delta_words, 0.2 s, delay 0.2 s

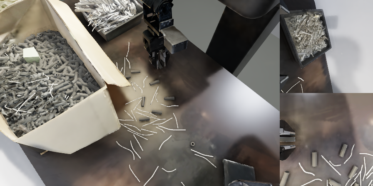R 68 599 425, 11 96 -24, -91 0 -42, 22. L 177 478 -50, -73 58 -36, -43 2 90, 107. Camera 620, 0 89 46, 100 0 0

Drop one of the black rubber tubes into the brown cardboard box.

R right 2 away 1 tipaway 0 close 22
